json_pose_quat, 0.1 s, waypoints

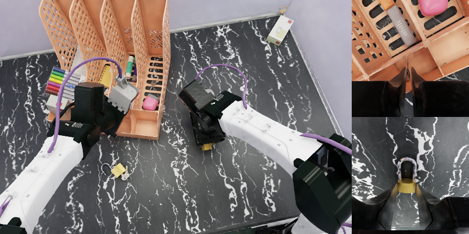R 311 -128 24, 13 0 -99, -1 -100 0, 30. L 425 126 58, 48 -36 -80, -73 -67 -13, 5. Camera 146 -3 753, 34 -6 -94, -20 -98 -1
{"right": {"position": [0.311, -0.128, 0.024], "rotation": [0.000, -0.998, 0.003, -0.064], "gripper": 0.030}, "left": {"position": [0.425, 0.126, 0.058], "rotation": [0.069, 0.861, -0.399, 0.309], "gripper": 0.005}}

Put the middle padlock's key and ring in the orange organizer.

{"right": {"rotation": [0.000, -0.998, 0.004, -0.064], "gripper": 0.000}, "left": {"position": [0.426, 0.124, 0.058], "rotation": [0.071, 0.856, -0.404, 0.315], "gripper": 0.000}}
